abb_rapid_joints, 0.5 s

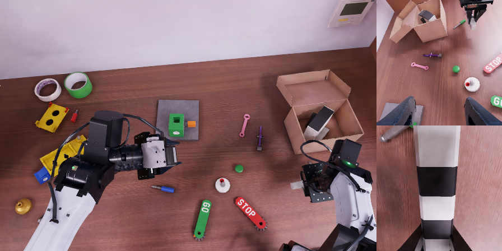R joints -33 76 42 -45 -9 55, 216 -354 67, 25 3 -97, -97 -6 -25, 20. L joints -21 74 65 -36 47 58, 265 20 278, 19 -86 -47, -95 -3 -33, 42. Camera -1 1 919, 47 -3 -88, -9 -100 -2
T_ROB_R: MoveAbsJ [-33.1,75.8,41.5,-44.5,-9.1,54.6], vmax, fine, tool0;
T_ROB_R: g_MoveTo 19.6;
T_ROB_L: MoveAbsJ [-21.1,73.7,64.8,-36.3,47.4,58.1], vmax, fine, tool0;
T_ROB_L: g_MoveTo 42.5;

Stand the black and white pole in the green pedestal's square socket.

T_ROB_R: MoveAbsJ [-20.9,63.7,34.6,-36.9,-20.5,25.3], vmax, fine, tool0;
T_ROB_R: g_MoveTo 0.0;
T_ROB_L: MoveAbsJ [-28.8,90.4,85.0,-53.5,47.3,83.4], vmax, fine, tool0;
T_ROB_L: g_MoveTo 42.0;
